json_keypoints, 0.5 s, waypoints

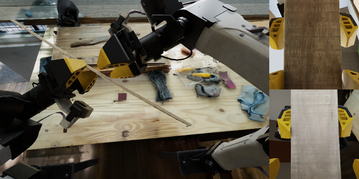R 245 24 325, -35 90 -26, 33 -14 -93, 93. L 251 78 318, 39 -89 24, 33 -11 -94, 70. Camera 65 -11 577, 43 -7 -90, -9 -100 4
{"right": {"points": [287.1, -84.4, 356.2, 226.5, 31.7, 377.5, 264.1, 15.3, 271.7]}, "left": {"points": [204.1, 185.0, 289.1, 266.0, 73.5, 276.0, 236.1, 83.3, 360.3]}}

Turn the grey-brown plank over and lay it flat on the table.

{"right": {"points": [285.1, -67.7, 353.5, 219.7, 46.0, 374.6, 257.8, 30.7, 268.6]}, "left": {"points": [204.2, 185.1, 289.3, 263.0, 74.5, 284.4, 239.1, 82.3, 351.9]}}
